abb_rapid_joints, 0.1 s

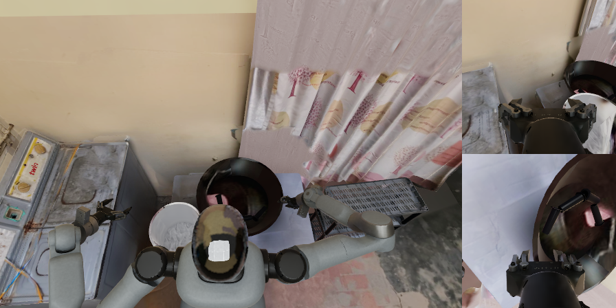R joints -151 -20 73 97 -42 23 -12, 434 -330 163, 28 35 -89, 26 87 42, 53. L joints 143 -53 -113 -121 -52 35 52, 294 467 447, 74 -30 -60, -36 -93 1, 102. Camera -176 -17 1560, 56 0 -83, 2 -100 2
T_ROB_R: MoveAbsJ [-150.8,-20.4,73.1,97.3,-41.9,23.2,-12.4], vmax, fine, tool0;
T_ROB_R: g_MoveTo 53.2;
T_ROB_L: MoveAbsJ [143.1,-53.3,-113.1,-121.3,-51.6,34.9,52.2], vmax, fine, tool0;
T_ROB_L: g_MoveTo 101.8;

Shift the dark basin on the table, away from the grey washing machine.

T_ROB_R: MoveAbsJ [-151.8,-21.1,73.0,96.0,-42.4,22.5,-11.0], vmax, fine, tool0;
T_ROB_R: g_MoveTo 53.3;
